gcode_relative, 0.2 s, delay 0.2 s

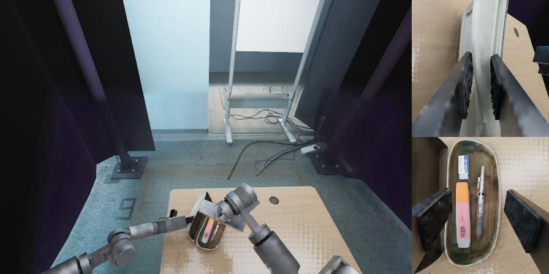R 480 -65 115, 41 -2 -91, -38 -91 -15, 50. L 493 56 83, 46 -75 -49, -26 -63 73, 13. Base. Camera 58 1 906, 77 -1 -63, -1 -100 0

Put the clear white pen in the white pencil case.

T1 G91 G1 X-4.1 Y-7.6 Z8.9 A0.0 B0.0 C0.0 S49.8
T2 G91 G1 X-1.4 Y-1.8 Z1.0 A2.5 B-1.1 C-0.4 S8.6
